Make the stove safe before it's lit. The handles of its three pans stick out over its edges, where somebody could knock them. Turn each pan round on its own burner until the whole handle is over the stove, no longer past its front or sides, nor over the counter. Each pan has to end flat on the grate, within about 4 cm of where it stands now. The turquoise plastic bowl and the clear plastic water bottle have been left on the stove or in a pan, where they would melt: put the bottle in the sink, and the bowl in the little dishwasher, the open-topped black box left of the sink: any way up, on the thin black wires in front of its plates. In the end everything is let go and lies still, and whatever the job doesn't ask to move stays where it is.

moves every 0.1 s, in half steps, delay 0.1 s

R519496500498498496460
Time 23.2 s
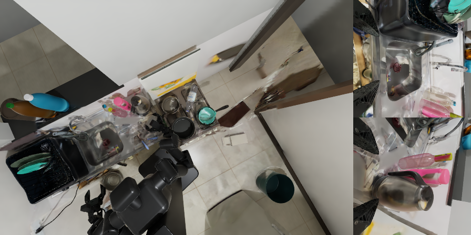C584 R444822278431559543553499585095e519812185 L341822149464557573590501543095e434785057

R539494501497496493460
R574500507497494486460
R599514504495492482470
R625526508492490479485
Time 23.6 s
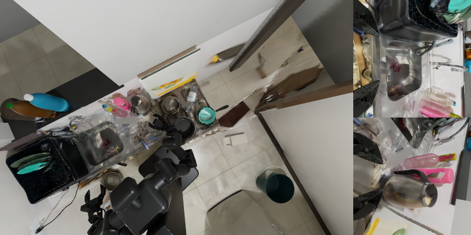C584 R456822278433565537548499588051e527807188 L341822149464557573590501543095e434785057

R639534508490488475493e589442502
R647536508490488475500e583436496
R648536502490488475500
R647536496492490476500
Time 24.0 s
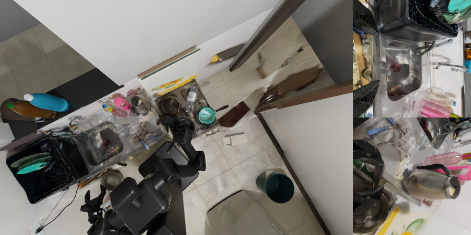C584 R483828279441577526538498593045e541797186 L341822149464557573590501543095e434785057

R645534493493490477500
R644532485495490478500
R644530483498492480500
R644530478500492481500
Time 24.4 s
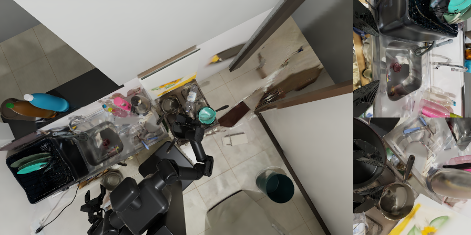C584 R511834277452585520528493596045e550788181 L341822149464557573590501543095e434785057

R643530473500494481500
R643528470503494481500
R642526467505494482500e521454463
R643528465506496483500e519456470
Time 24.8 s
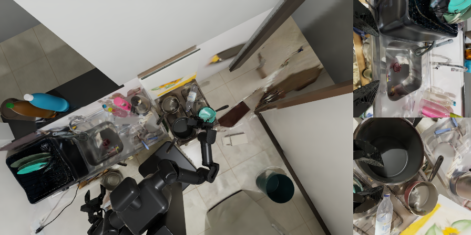C584 R539839273461590520520487597045e553781174 L341822149464557573590501543095e434785057

R642528463505496482500
R631534465505496482500
R621536473506494483500
R596542480503496488500
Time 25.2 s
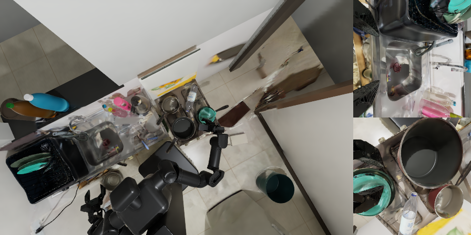C584 R565846266472593523512479597045e556775172 L341822149464557573590501543095e434785057

R574542488502498489500
R540542497502498494500
R517542504
R501524506
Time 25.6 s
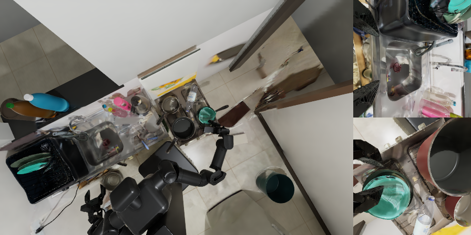C584 R575854265476594524510478597045e557775174 L341822149464557573590501543095e434785057

R498508503
hold
hold
R497518505
R493538507503502499500
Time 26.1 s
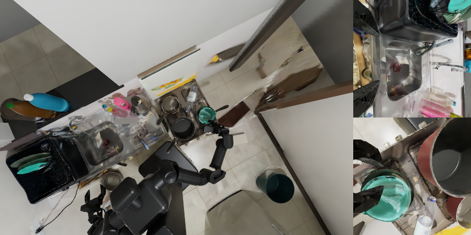C584 R575856266476594524510478597045e556776176 L341822149464557573590501543095e434785057

R485556512
R480566516
R480556516
R483542515
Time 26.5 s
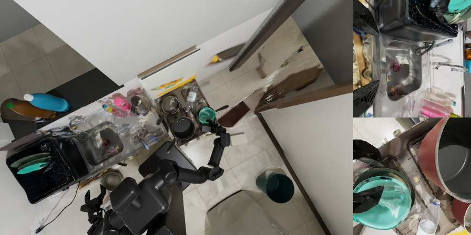C584 R572868268477594525511477597045e555780179 L341822149464557573590501543095e434785057

R489530510
R491522506
R495512504
R498504503
